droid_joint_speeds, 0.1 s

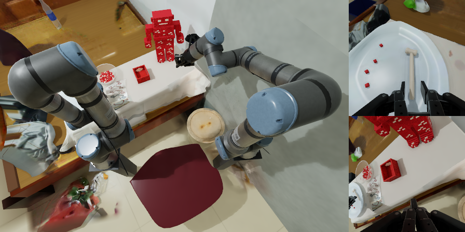R joints 103 -92 123 -144 -65 22, 440 -45 225, 26 49 -83, 1 -86 -51, 0. L joints -63 -102 -157 22 107 -24, 366 526 48, 33 49 -81, 83 -56 0, 33. Camera -237 20 1007, 42 -3 -91, -7 -100 0

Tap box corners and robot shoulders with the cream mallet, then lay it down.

[0.02, 0.03, -0.01, -0.02, -0.01, 0.02, 1.00, 0.02, -0.05, -0.01, 0.08, -0.01, 0.00, 0.63]
